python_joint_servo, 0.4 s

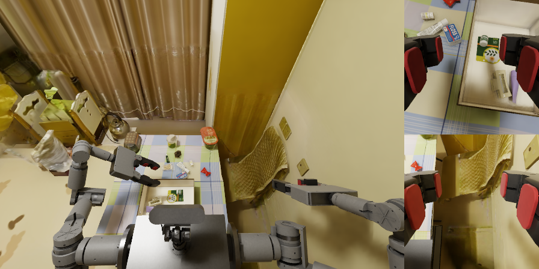R joints 124 47 98 90 -42 93 6, 263 -499 905, 58 1 -81, 0 -100 -1, 106. L joints -138 -71 104 -106 -78 112 25, 440 195 664, 6 -67 -74, -99 -12 3, 106. Camera -122 -49 1695, 66 -4 -75, -2 -100 3
right.servo_j([2.161, 0.821, 1.716, 1.573, -0.735, 1.629, 0.106])
right.gripper.move(0.106)
left.servo_j([-2.413, -1.233, 1.808, -1.847, -1.360, 1.956, 0.429])
left.gripper.move(0.106)

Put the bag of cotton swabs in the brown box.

right.servo_j([2.157, 0.820, 1.716, 1.565, -0.737, 1.633, 0.099])
left.servo_j([-2.156, -1.249, 1.515, -1.599, -1.322, 1.658, 1.006])
left.gripper.move(0.105)
